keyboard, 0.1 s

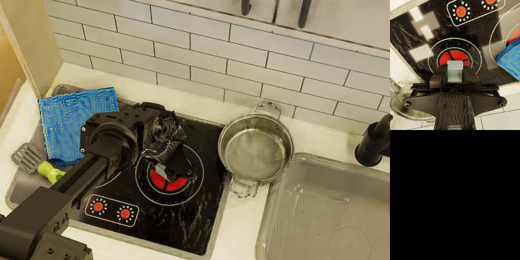R -35 762 346, 15 97 17, -79 1 62, 24. Camera 795, 0 89 46, 100 0 0

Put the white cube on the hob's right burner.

> f1 x24
